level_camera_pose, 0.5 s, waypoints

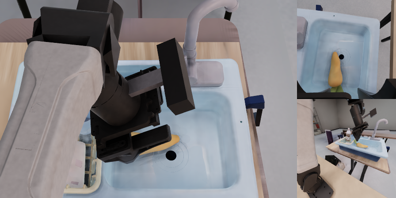R -36 565 261, 43 90 2, 12 -4 -99, 59. Camera 686, 0 86 51, 100 0 0
R491641315543590502512496401059

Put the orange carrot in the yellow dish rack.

R491640318543590506514500401059
